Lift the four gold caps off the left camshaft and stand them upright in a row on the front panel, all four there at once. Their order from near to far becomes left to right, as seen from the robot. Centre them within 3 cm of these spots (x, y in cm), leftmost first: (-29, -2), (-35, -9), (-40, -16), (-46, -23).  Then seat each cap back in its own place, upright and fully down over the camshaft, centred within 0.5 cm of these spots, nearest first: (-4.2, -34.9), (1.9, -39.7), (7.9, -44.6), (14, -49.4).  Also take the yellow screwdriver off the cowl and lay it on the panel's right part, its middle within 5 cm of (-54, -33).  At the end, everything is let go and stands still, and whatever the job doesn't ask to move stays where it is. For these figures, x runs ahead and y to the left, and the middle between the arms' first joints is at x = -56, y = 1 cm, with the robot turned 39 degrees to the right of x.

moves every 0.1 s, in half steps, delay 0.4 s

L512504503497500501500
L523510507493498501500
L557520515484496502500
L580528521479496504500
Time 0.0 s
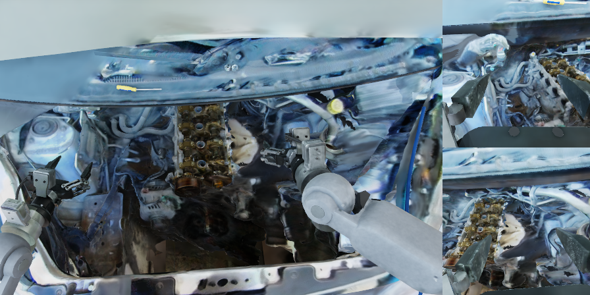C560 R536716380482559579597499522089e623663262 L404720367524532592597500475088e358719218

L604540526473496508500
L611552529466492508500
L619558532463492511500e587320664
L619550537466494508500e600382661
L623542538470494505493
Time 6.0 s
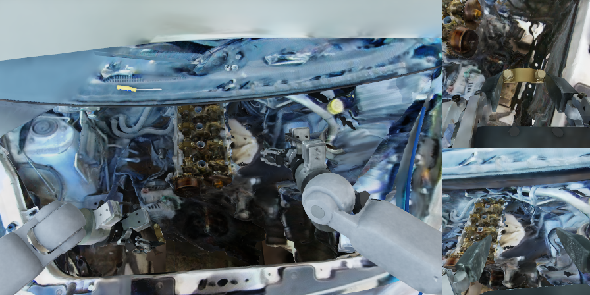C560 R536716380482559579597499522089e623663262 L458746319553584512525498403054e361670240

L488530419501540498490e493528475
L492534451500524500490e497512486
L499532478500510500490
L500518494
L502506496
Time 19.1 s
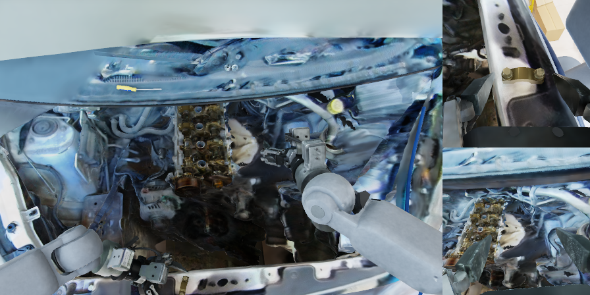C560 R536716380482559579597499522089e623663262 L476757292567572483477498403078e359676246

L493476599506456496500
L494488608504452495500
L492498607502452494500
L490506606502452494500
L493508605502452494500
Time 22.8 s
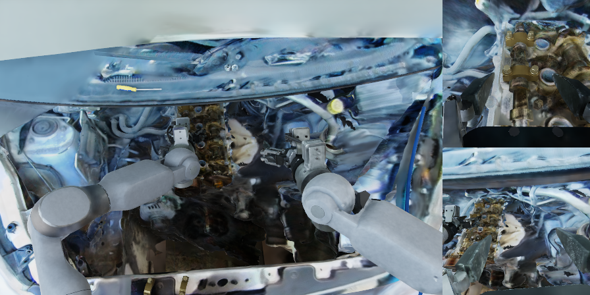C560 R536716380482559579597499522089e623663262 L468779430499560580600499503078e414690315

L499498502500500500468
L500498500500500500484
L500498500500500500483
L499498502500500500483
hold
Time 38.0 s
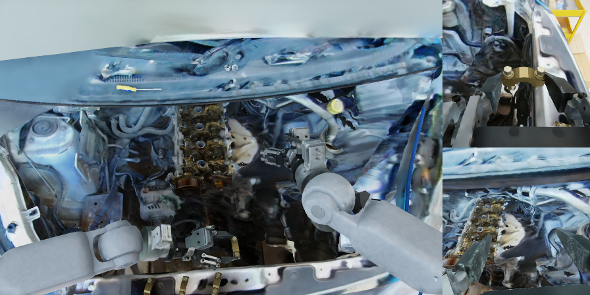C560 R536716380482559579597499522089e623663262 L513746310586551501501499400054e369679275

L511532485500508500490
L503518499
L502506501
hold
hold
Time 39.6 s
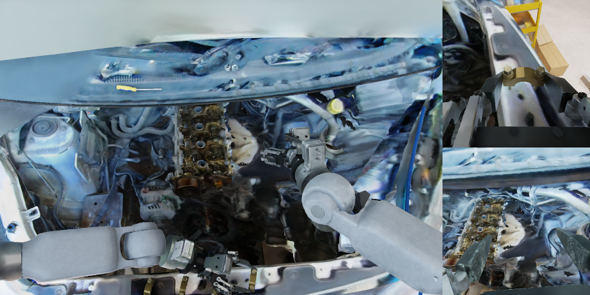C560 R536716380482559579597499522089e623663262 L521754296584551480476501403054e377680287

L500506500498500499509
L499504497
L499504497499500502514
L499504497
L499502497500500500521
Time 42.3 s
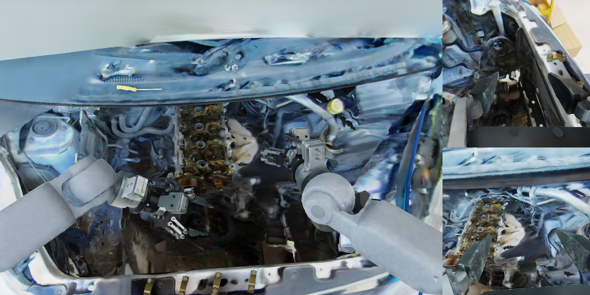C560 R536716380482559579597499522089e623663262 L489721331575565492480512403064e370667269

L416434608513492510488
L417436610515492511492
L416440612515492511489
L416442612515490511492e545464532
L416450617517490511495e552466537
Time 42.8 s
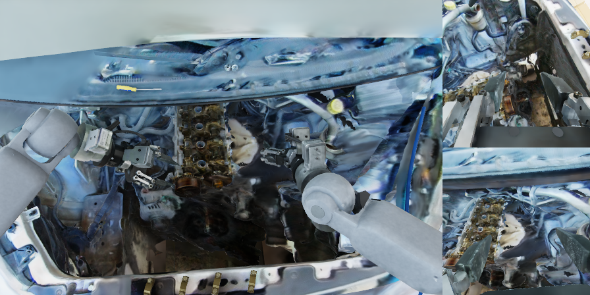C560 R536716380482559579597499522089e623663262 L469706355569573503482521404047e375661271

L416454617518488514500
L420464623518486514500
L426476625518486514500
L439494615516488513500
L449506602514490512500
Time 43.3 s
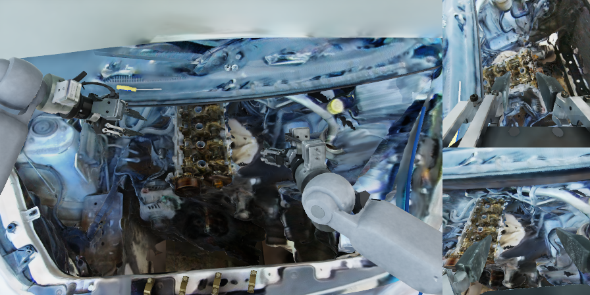C560 R536716380482559579597499522089e623663262 L449694381560578517484532407036e386656280

L465518568508492508500e537508535
L482522538504496502500e520504519
L489512517
L495504507
hold
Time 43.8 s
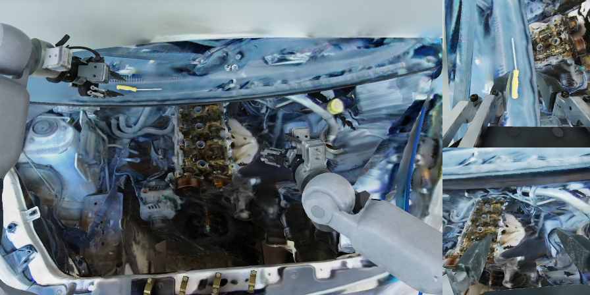C560 R536716380482559579597499522089e623663262 L436693406549581531487542410036e397656292

hold
hold
L498508504
L497520507
L503538514
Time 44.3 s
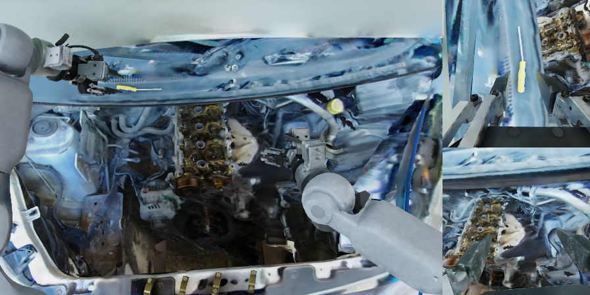C560 R536716380482559579597499522089e623663262 L435695409549581532488543410036e399657294

L508550518
L508544512
L506528507
L505514504
L503510503
L502506501499500502471e505492498
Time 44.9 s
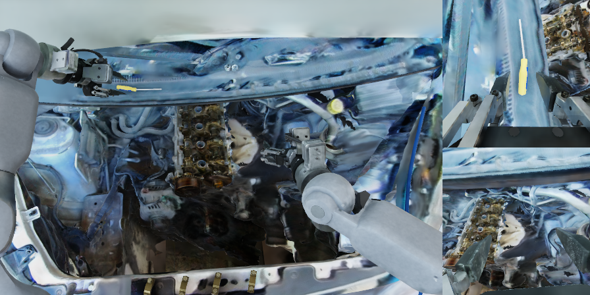C560 R536716380482559579597499522089e623663262 L436703412549581532488543410036e399659296

L500504500499500502471e505490498
L499500502502500501480
L498502499500500500487
L498502499500500500487
L498502499500500500487
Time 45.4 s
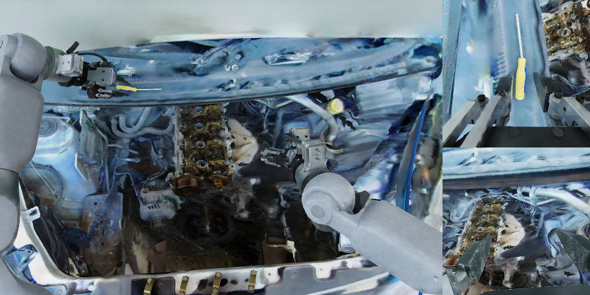C560 R536716380482559579597499522089e623663262 L436704412549581532488543410021e400660296

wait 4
L500490496
L500476494
L508452475
L515430463
L537440427503502499490
L553462399502504501490
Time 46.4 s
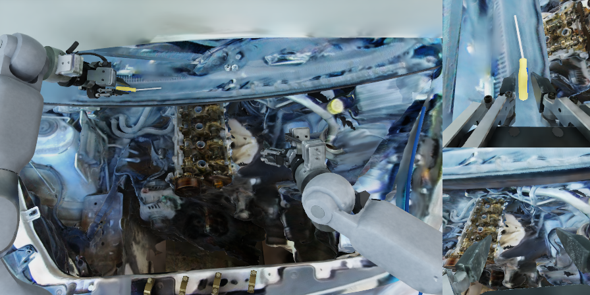C560 R536716380482559579597499522089e623663262 L436704411549581532487542410021e399657293

L569490377499508502490
L576502376500510500490
L574520375500510500490e464470409
L573528379500508500490e470476416
L572542380497508501490
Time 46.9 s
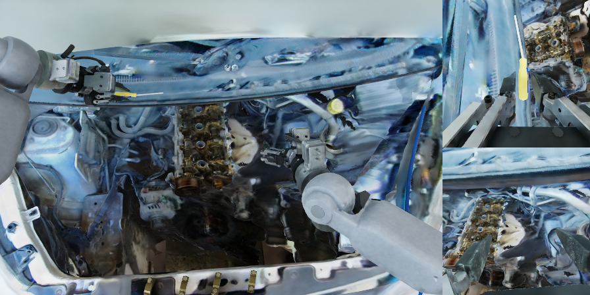C560 R536716380482559579597499522089e623663262 L444693394549581533488543411021e391649279

L572550385497508501490
L572558389499508502490
L571564393500508500490
L570568395500508500490
L569572397499506502490
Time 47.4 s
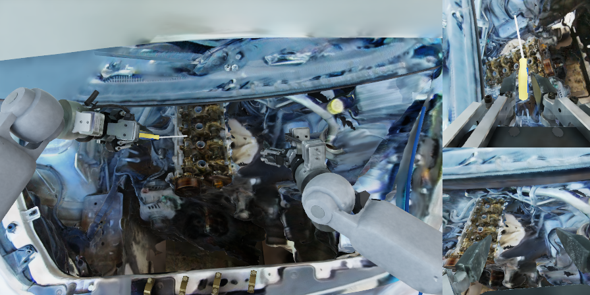C560 R536716380482559579597499522089e623663262 L460701366551581530484543411021e382644260

L575568399499506502490
L578566401500508500490
L585560406500508500490
L591558408500508500490
L599552414499508502490
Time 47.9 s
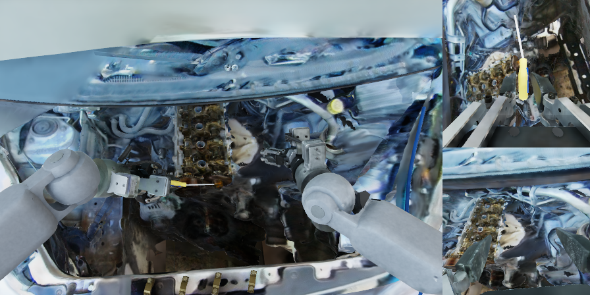C560 R536716380482559579597499522089e623663262 L477718342551581528480543412021e379645253

L603550415499506502490
L610540425499506502490
L614534429499508502490
L617526438502508501490
L619526439502506501490
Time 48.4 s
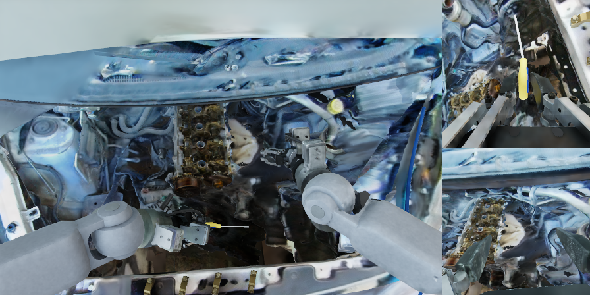C560 R536716380482559579597499522089e623663262 L500731322553581527478544413021e387640259

L619532439500506500490
L620536442500506500490
L597544454
L578550463
L545544480500504500490e557532556
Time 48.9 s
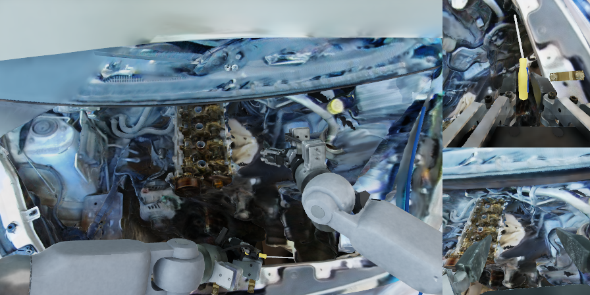C560 R536716380482559579597499522089e623663262 L528740306553581524474543414021e412632274

L521532491e521536552
L509514499
L507504499
L504498502
L504498502
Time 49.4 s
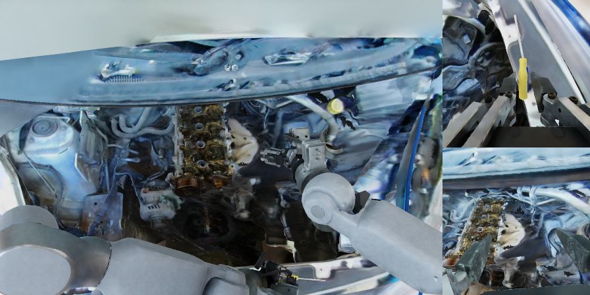C560 R536716380482559579597499522089e623663262 L544751299553581523471543414021e433633286

L504498502
L504498502
L504498502
L504498502
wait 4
L500510500
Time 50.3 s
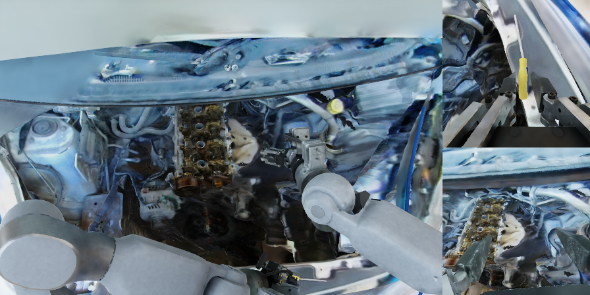C560 R536716380482559579597499522089e623663262 L544752298554581523471543414021e434636289

L500520500
L498526499
L497526497e499530534
L497518497e492532534
L499510493
L499504497498500499506
hold
L498502499500500500514
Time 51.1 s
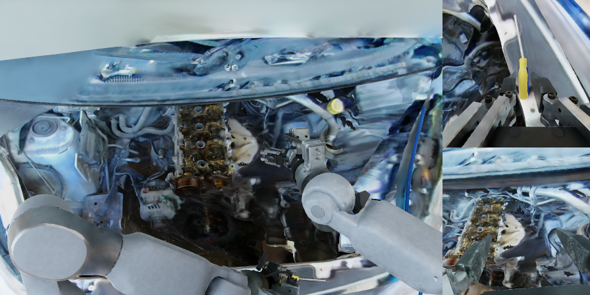C560 R536716380482559579597499522089e623663262 L544757299554581523471543414021e435639293

Le494512510
L496502498500500500505e493514512
hold
L498500499500500500506
L500498500500500500508
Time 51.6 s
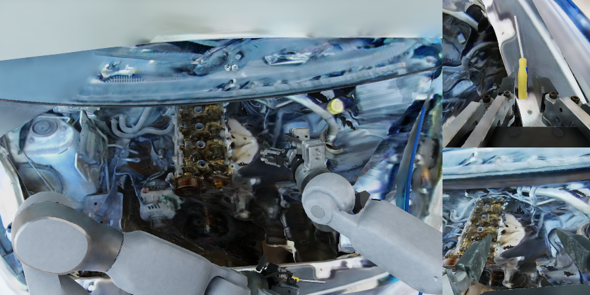C560 R536716380482559579597499522089e623663262 L545757299554581523471543414030e434641295

L500498500500500500507
hold
hold
hold
hold
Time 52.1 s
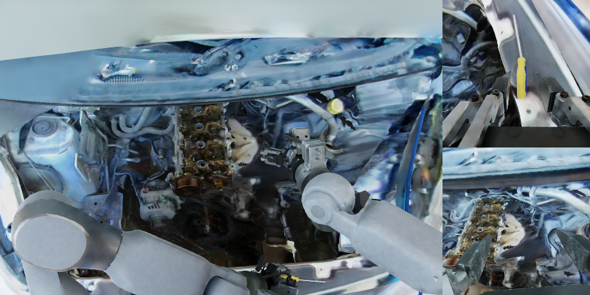C560 R536716380482559579597499522089e623663262 L544757298554581523472543414037e433642296

hold
L500488500
L500476500
L497452503499500497500
L492434503495500496500
L472440504484500487516
L455456505474500478516e370526474
L430486501464500472525e348560480
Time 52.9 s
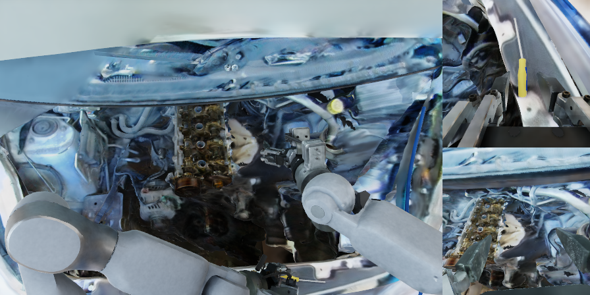C560 R536716380482559579597499522089e623663262 L544753298554581521471542414037e427643294

L421502497459502470517
L417516496454500470523
L421518497454500470515
L431524499461500475510
L440528508468500478500
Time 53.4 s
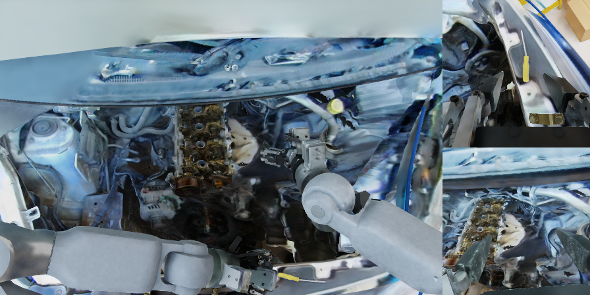C560 R536716380482559579597499522089e623663262 L532743298570572501475526407063e400651287

L463530506479500487500
L479532509488496493500
L495516502
L497506503
hold
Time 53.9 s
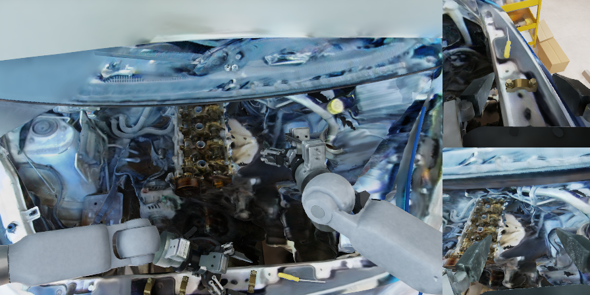C560 R536716380482559579597499522089e623663262 L516749297583553480476501403078e377670281

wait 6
L506510500
L513520499
L524536495
L529544493
L521536491
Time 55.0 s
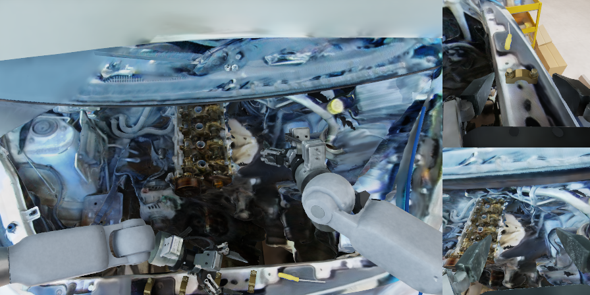C560 R536716380482559579597499522089e623663262 L516751298584551480477500403078e376674283

L513522495
L507510499499502502460
L503504499499502502460
L500500500500500500467
L500500500502500501484
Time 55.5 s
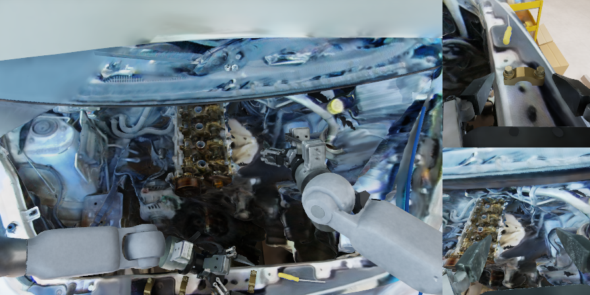C560 R536716380482559579597499522089e623663262 L521758297584551480477500403078e380676289

L501500498502500501484
L502500496500500500484
hold
hold
hold
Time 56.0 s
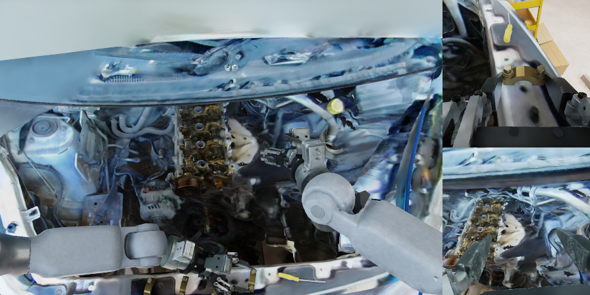C560 R536716380482559579597499522089e623663262 L521759297583552480477500403054e381676290

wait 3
L500488500
L500474500
L497452507502498501490
L492438514503494499490
L477444545503480499490
L462458569500468500490
L451476590500458500490
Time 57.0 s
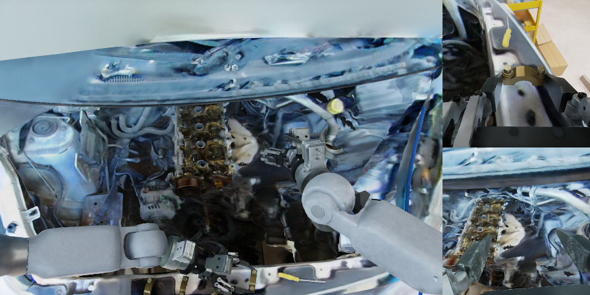C560 R536716380482559579597499522089e623663262 L521755297583552480478499403054e379675287

L447490595502454501490
L445502596500452500490
L447506595500454500490
L445508596500452500490
L445508596500452500490
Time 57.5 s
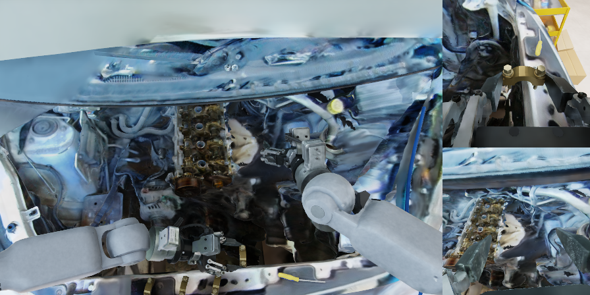C560 R536716380482559579597499522089e623663262 L512746314586551506507500400054e371673275

L445508594500454500490
L447510595500454500490
L446508599500452500490
L448508599500454500490
L448506599500454500490
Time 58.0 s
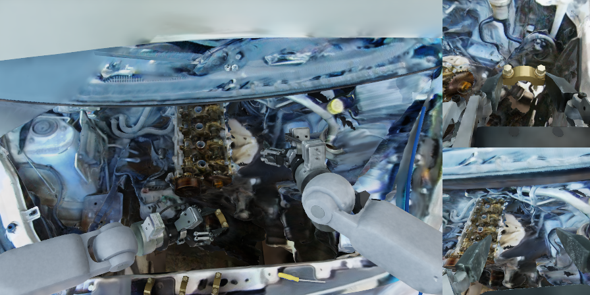C560 R536716380482559579597499522089e623663262 L498747339575551541548500412054e367676270

L447508601500454500490
L451510607500456500490
L453514613500456500490
L456518620502460501490
L461522625502464501490
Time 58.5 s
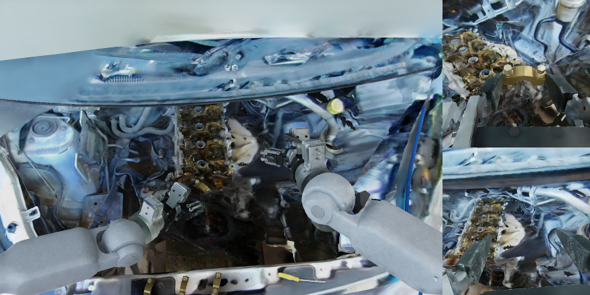C560 R536716380482559579597499522089e623663262 L484749363551551569580500440054e372676278

L465528631500470500490
L470532633500474500490
L471534637503476499490
L471536635502476501490
L471538635500476500490
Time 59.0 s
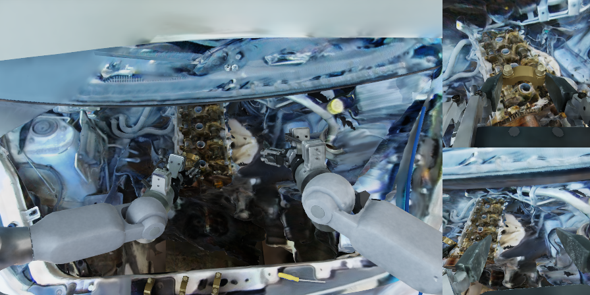C560 R536716380482559579597499522089e623663262 L475755391527552581595500469054e385679294

L473534636502478501490
L469534637502478501490
L467536636502476501490
L469534621503478499490
L469532604503482499490
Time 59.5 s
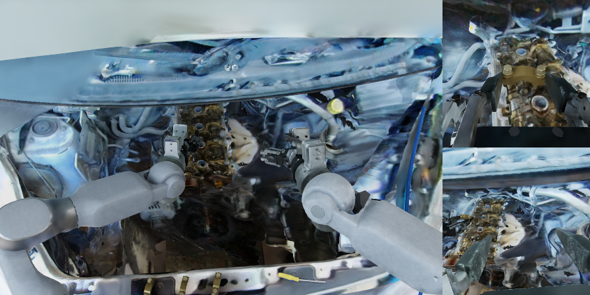C560 R536716380482559579597499522089e623663262 L472765423511552585599500487054e402688308

L471528570500488500490
L478522543500492500490
L485510520e510526502
L492502508e500516500
L494498504
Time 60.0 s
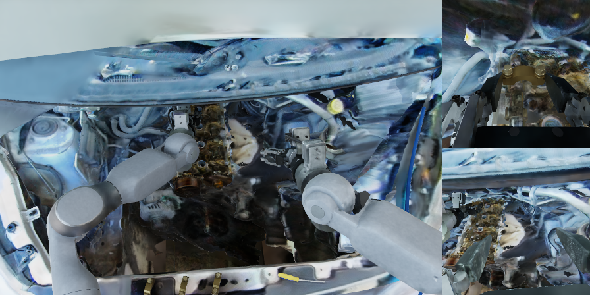C560 R536716380482559579597499522089e623663262 L468774448500552586600499501054e419700317

L490496504
L492498503
L495498502
hold
hold
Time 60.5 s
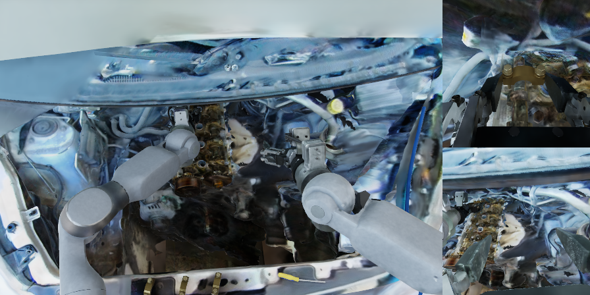C560 R536716380482559579597499522089e623663262 L467776451498552586600499502054e422704318

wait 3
L501508498
L500518496
L500528496
L499530497
L500520500500500500505
L504512500
L504506500
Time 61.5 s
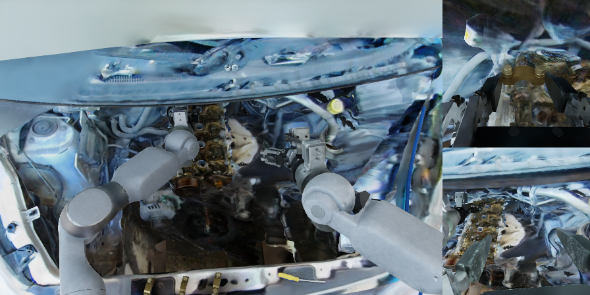C560 R536716380482559579597499522089e623663262 L466778450498551586600499503054e422705318

L503504497
L503502499
L503502499
hold
hold
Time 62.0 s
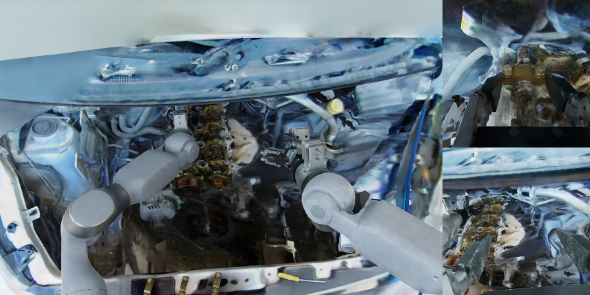C560 R536716380482559579597499522089e623663262 L466781451498551586600499503054e423707318

L503502499500500500525
L503502499500500500525
L501502498499500502520
L498500499499500502506
Le496508498
Le496508498
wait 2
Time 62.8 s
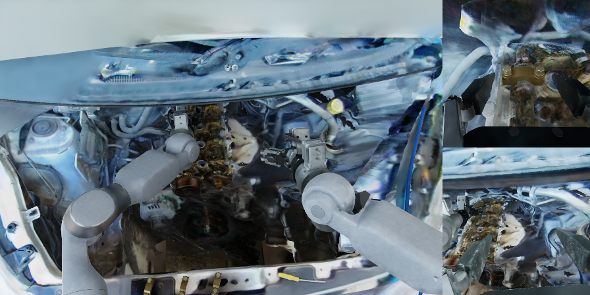C560 R536716380482559579597499522089e623663262 L466781450498552586600500503078e423707318

hold
hold
hold
hold
hold
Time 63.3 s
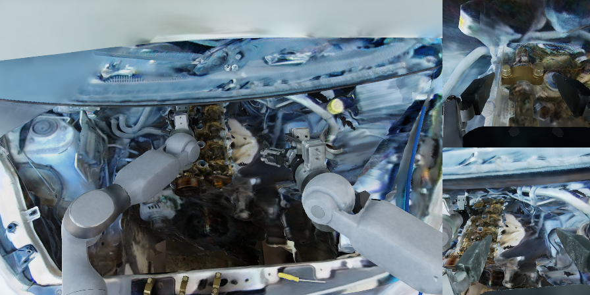C560 R536716380482559579597499522089e623663262 L466781450498552586600500503078e423707318

hold
L500488500
L500474500
L503452493
L507440483501504498500
L514444445501510498500
L517452407501516498500
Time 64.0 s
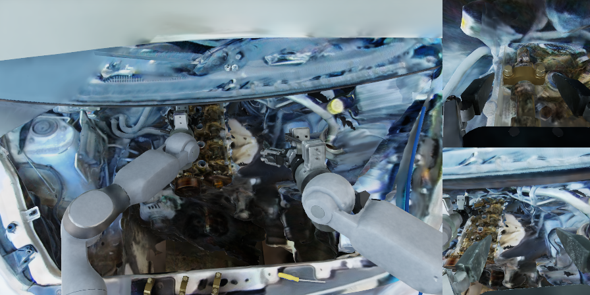C560 R536716380482559579597499522089e623663262 L465779450497552585600500503078e420705317

L528460377500522500500e397456455
L533462364500524500500e402458448
L535462359499526497500
L533460358500526500500
L528460360500524500500
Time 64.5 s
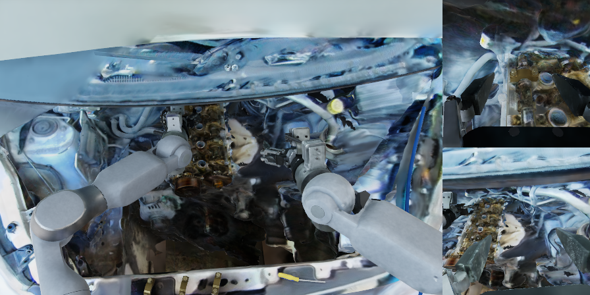C560 R536716380482559579597499522089e623663262 L465766435504551586600500495078e406696311

L531462359498524499500
L526464359500526500500
L526466359499530502500
L528474360497536501500
L530472365499542502500
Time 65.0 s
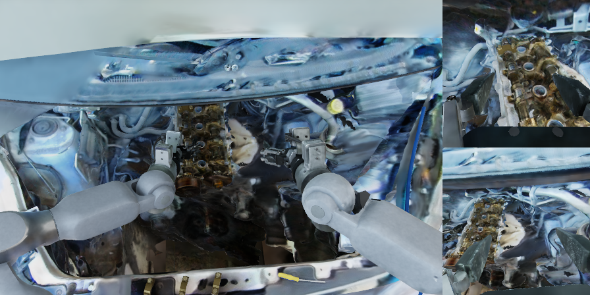C560 R536716380482559579597499522089e623663262 L470757402521551583597499476078e384687296

L525482372497546503500
L526486376497548503500
L525488385499548502500
L526490387499550502500
L522492390497550503500
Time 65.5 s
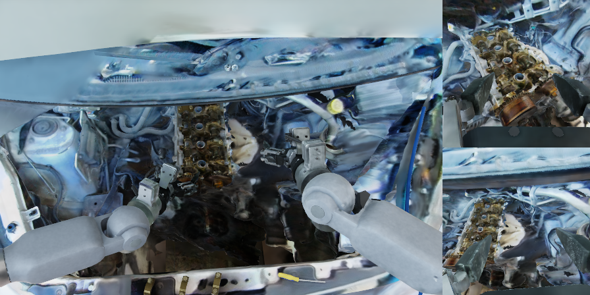C560 R536716380482559579597499522089e623663262 L476750369546553571584501445078e368684275

L521492394497550503500
L523490395498550504500
L523492395498550504500
L523492395498550504500
L522492396498550504500
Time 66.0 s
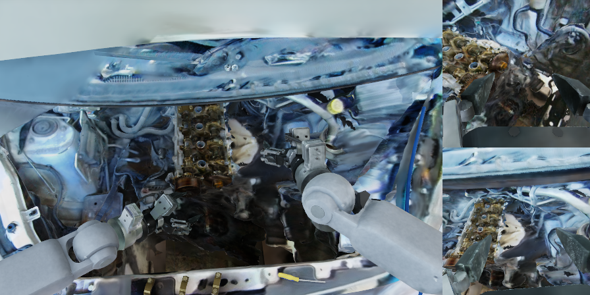C560 R536716380482559579597499522089e623663262 L482748341572555543550501414078e359686256

L521494398498550504500
L521498398498550504500
L521506409498546504500
L518514421499540502500e516472539
L510522450499526502500
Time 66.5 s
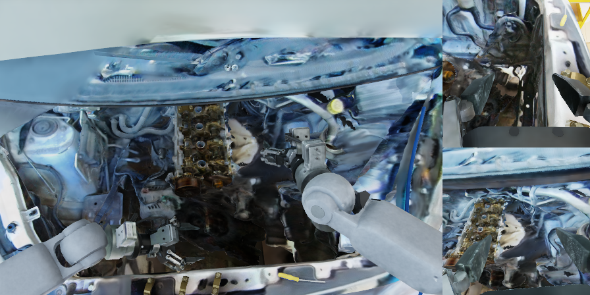C560 R536716380482559579597499522089e623663262 L488746313581559505506500400078e358685252

L505526474499512502500
L502516490
L500506494
L502502496
hold
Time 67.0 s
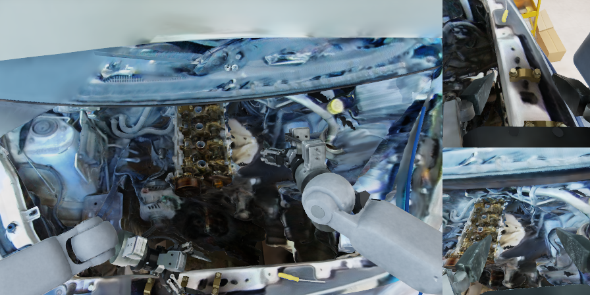C560 R536716380482559579597499522089e623663262 L492750297578560482478500403078e360681258

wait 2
L506510496
L513520495
L523534492
L528542490
L520532489
L512520492
